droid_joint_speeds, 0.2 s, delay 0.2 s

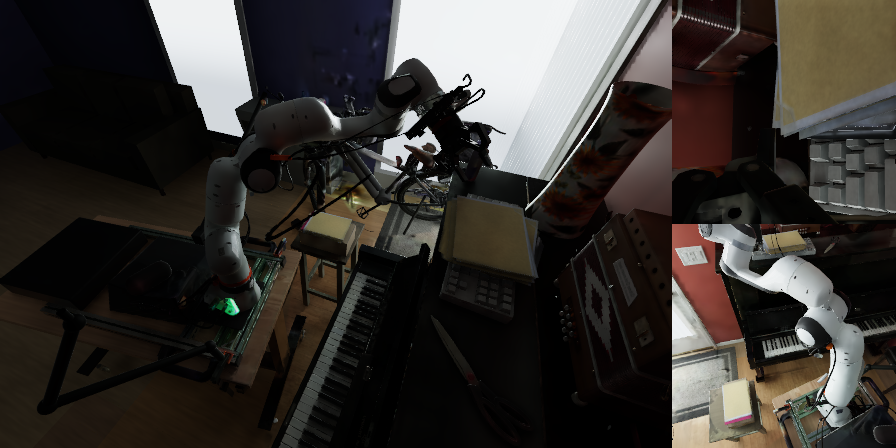R joints 33 16 -7 -66 -58 102 -35, 129 -713 678, -64 -61 -47, 8 55 -83, 65. Camera -556 -518 1102, 69 17 -70, 23 -97 0

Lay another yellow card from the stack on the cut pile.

[0.13, -0.37, 0.14, -0.56, -0.23, 0.10, 0.39, 0.16]
